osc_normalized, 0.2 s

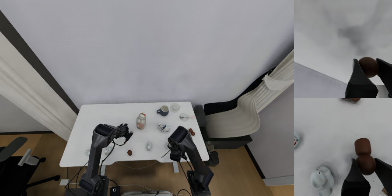R 214 -272 56, 40 -39 -83, -75 -66 -5, 35. L 388 220 58, 39 30 -87, -79 60 -15, 35. Camera -54 11 1057, 63 -3 -78, -5 -100 1

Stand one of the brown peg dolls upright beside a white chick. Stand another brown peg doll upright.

[0.013, -0.006, 0.034, 0.171, 0.079, -0.132, 1.00, 0.007, -0.005, 0.032, -0.217, -0.020, 0.099, 1.00]
